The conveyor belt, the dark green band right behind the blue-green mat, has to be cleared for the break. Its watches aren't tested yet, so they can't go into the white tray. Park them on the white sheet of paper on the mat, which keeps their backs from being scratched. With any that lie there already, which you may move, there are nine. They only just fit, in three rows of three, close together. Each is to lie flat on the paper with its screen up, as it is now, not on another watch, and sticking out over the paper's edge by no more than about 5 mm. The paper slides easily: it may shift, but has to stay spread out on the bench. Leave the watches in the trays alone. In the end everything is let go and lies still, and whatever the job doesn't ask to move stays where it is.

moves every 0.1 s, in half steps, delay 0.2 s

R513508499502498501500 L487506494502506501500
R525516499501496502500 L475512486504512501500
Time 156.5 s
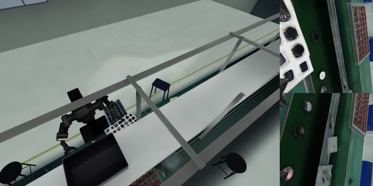C551 R294955358560559446433500426108e232941465 L418956467522558421404499473108e343917572

R557534496503492505480 L442524469510528503470e567466536
R585546495506488508480 L415534457514540502470e599464539
R607560498508484509474e511512418 L395548451520548502461
R614566495507482510483e521510412 L388556447522550502474
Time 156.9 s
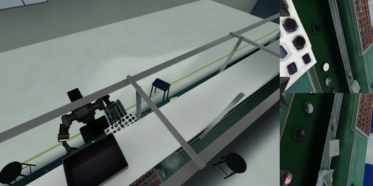C551 R301960358560562449435500424101e233942460 L411959463511561422401500486098e352915575

R615576498511480513491 L388556443521554498487
R616576494509482513500 L388560443523554494495
R616578494507482512500 L388564443525552493500
R616578496508482515500 L390564441524554490500
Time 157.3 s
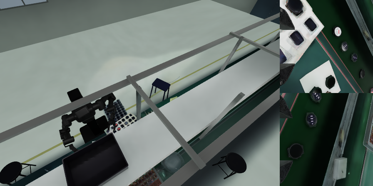C551 R323975357560570461445501417079e238944444 L389971452486574434402500521066e380916572

R615572492506482514500 L393560438520554487500e622554315
R615564490505482512500 L392564440521554485500e587550294
R606554493504484509500 L387562436520558481500e558542277
R596544492504486509500 L382562433519562478500e531528263
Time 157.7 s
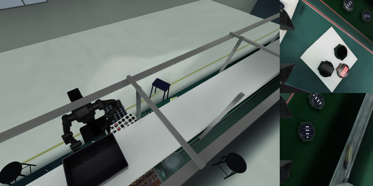C551 R345992357556578472455501411079e252945429 L368984442471584454415499552065e406925543

R564528494502492507500 L385554436514562479500e511506274
R539514495501496504500 L396548441510558480500e493486300
R516506496e507490481 L433534460506540485500
R507500498e496492484 L458522473503524490500
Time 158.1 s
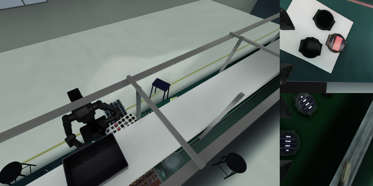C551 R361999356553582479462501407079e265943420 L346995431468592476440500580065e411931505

R498496493 L483514487501512496500
L493504496
L504502501
hold
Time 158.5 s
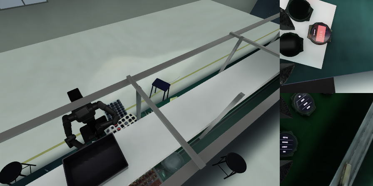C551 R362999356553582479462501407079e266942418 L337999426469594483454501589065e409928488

hold
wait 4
L497504495
L496508491
L496520491
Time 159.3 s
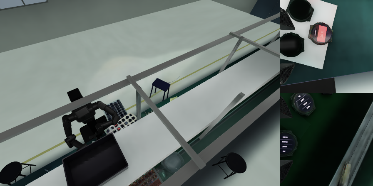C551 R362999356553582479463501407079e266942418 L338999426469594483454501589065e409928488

L495530494500498500500
L496534499
L494532500
L496520499
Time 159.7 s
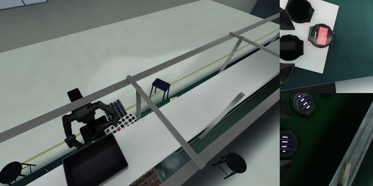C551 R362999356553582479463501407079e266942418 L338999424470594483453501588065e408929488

L498510499
L496504499
hold
Le502494492
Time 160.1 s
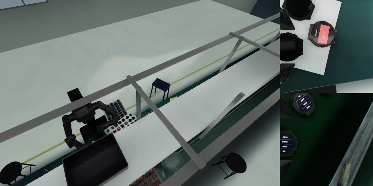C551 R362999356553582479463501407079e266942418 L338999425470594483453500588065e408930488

Le502494492
L502498494
hold
hold
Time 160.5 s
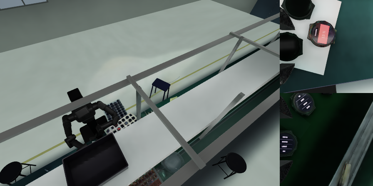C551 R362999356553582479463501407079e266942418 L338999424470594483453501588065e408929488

hold
hold
hold
hold
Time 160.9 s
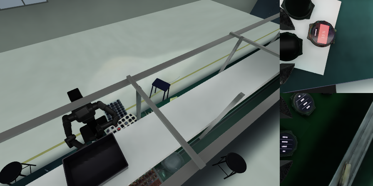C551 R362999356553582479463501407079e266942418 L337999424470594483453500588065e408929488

hold
hold
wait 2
L499500502500500500483
L499500502500500500483
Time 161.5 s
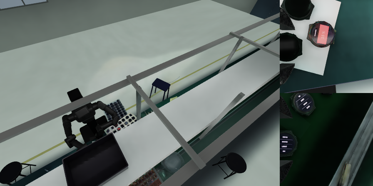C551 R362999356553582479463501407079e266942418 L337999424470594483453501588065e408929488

L499500502500500500487
L500502500500500500494
L500502500500500500494
L499500502500500500494
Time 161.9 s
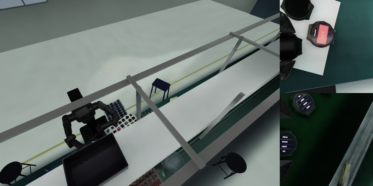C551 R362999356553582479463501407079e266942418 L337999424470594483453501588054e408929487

L499500502500500500504
hold
L502482501
L502462499
L525468486500510500500
L548484477498518499500
L586498471499524498500
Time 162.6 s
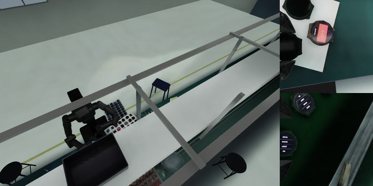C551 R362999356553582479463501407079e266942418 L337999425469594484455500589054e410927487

L599500466499530498500
L588500469497522495500
L560500480499514496500
L523498492501508498500
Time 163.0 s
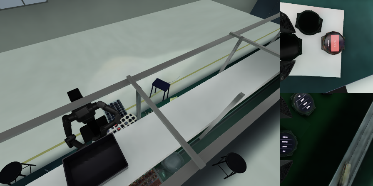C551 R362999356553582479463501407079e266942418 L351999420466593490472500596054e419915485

L512498493
hold
hold
hold
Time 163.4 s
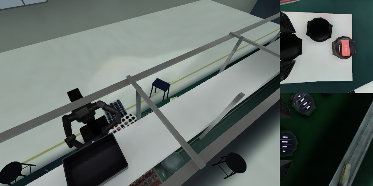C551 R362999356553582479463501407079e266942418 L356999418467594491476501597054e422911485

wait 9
R501506498500496500500 L498504501
R503512497500494500500 L496506505
R501524498 L496516505
R500534500 L497524503
R499534502 L498524501
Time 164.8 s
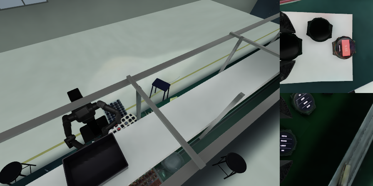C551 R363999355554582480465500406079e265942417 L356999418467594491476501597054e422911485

R498532506 L498518501
R499518504e493498494 L498510501
R499512504e492496491 L498506501
R497504497
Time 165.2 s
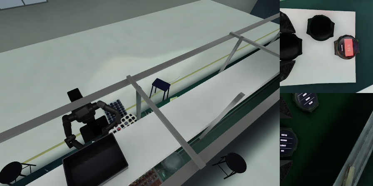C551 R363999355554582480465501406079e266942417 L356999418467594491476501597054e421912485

R500500500
hold
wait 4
R500500500500498500471 L500500500500500500514
R500500500500498500471 L500500500500500500514
